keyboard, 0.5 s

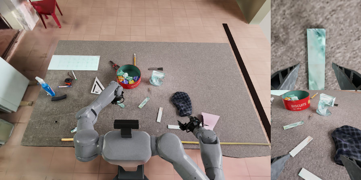R 358 1096 396, -32 59 74, 92 2 39, 82. L -138 1277 617, 0 100 0, 61 0 79, 53. Camera 1303, 1 86 50, 100 -1 0

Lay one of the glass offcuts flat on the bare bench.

L> d2 f13 s1 x10
